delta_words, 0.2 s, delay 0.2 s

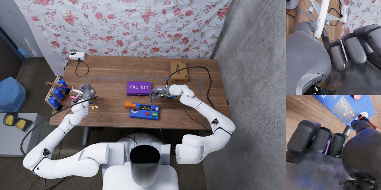R 86 1160 598, -33 82 -46, 17 -43 -89, 5, tips -51 -156 224, -52 -168 226, -21 -142 134, -1 -145 130, 17 -145 120. L -410 1132 639, -77 53 36, 32 -18 93, 14, tips -72 155 213, -73 180 215, -35 150 115, -16 152 116, 7 158 114. Camera 1306, 2 87 49, 100 -2 0

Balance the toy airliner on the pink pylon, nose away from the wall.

R right 10 down 21 near 26 tipaway 10 ccw 5 tipright 5 close 5t501498499i501503498m500500500r500500500l500500500 L left 56 down 28 away 1 tipnear 9 ccw 7 tipleft 5 close 14t500500500i500500500l500500500
